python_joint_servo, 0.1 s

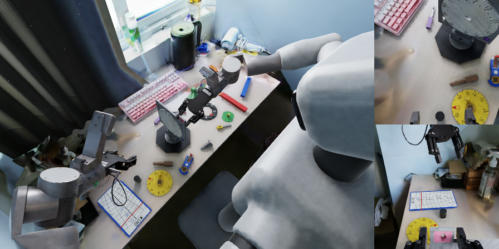R joints 73 58 -96 -103 64 -8 40, 364 8 227, -2 97 -25, 100 2 0, 37. L joints -75 89 71 -119 -56 46 -46, 386 241 242, 31 -53 -79, -86 -51 0, 57. Camera 91 256 798, 37 -36 -85, -69 -72 0
right.servo_j([1.275, 1.004, -1.669, -1.803, 1.121, -0.134, 0.690])
right.gripper.move(0.037)
left.servo_j([-1.312, 1.546, 1.237, -2.080, -0.979, 0.804, -0.803])
left.gripper.move(0.057)

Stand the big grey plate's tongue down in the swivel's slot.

right.servo_j([1.278, 1.020, -1.668, -1.807, 1.124, -0.133, 0.701])
